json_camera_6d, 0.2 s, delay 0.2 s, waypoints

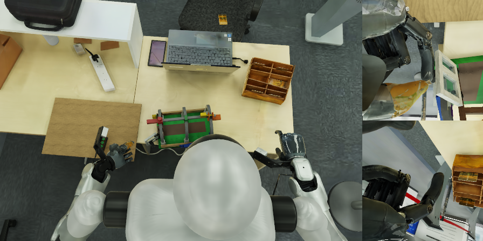R 397 89 1169, -4 -10 99, -8 -99 -10, 58, tips 24 99 131, 18 162 138, 2 107 74, -19 110 78, -39 109 74. L -214 93 1247, 90 -43 -2, -6 -8 -100, 3, tips 56 -120 108, 54 -131 125, 28 -105 67, 7 -114 72, -12 -119 68. Camera 1323, 0 -33 -94
{"right": {"position": [0.397, 0.089, 1.169], "rotation": [-0.996, 0.087, -0.030, -0.083, -0.991, -0.103], "gripper": 0.058, "thumb": [0.024, 0.099, 0.131], "index": [0.018, 0.162, 0.138], "middle": [0.002, 0.107, 0.074], "ring": [-0.019, 0.110, 0.078], "little": [-0.039, 0.109, 0.074]}, "left": {"position": [-0.214, 0.093, 1.247], "rotation": [-0.430, -0.898, 0.096, -0.056, -0.079, -0.995], "gripper": 0.003, "thumb": [0.056, -0.120, 0.108], "index": [0.054, -0.131, 0.125], "middle": [0.028, -0.105, 0.067], "ring": [0.007, -0.114, 0.072], "little": [-0.012, -0.119, 0.068]}}

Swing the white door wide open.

{"right": {"position": [0.397, 0.090, 1.169], "rotation": [-0.996, 0.088, -0.029, -0.084, -0.991, -0.101], "gripper": 0.059, "thumb": [0.024, 0.099, 0.131], "index": [0.018, 0.161, 0.138], "middle": [0.002, 0.107, 0.074], "ring": [-0.019, 0.110, 0.078], "little": [-0.039, 0.109, 0.074]}, "left": {"position": [-0.194, 0.077, 1.263], "rotation": [-0.051, -0.997, -0.058, -0.140, 0.065, -0.988], "gripper": 0.002, "thumb": [0.056, -0.120, 0.108], "index": [0.054, -0.131, 0.125], "middle": [0.028, -0.105, 0.067], "ring": [0.007, -0.114, 0.072], "little": [-0.012, -0.119, 0.068]}}
